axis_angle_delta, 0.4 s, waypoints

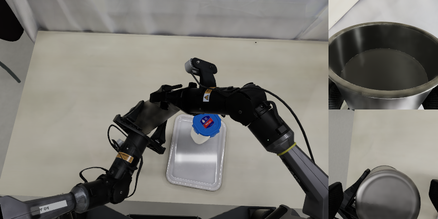R 294 8 319, 28 65 -70, 15 -75 -64, 98. L 275 59 256, 91 -39 -14, 40 73 55, 79. Camera 52 18 912, 34 1 -94, 3 -100 0

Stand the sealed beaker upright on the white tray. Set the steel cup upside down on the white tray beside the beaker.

right position: -0.3 0.0 -0.3; rotation: -0.61 -0.33 0.72 0.6; gripper: 5.9
left position: 0.0 0.0 0.0; gripper: 6.0
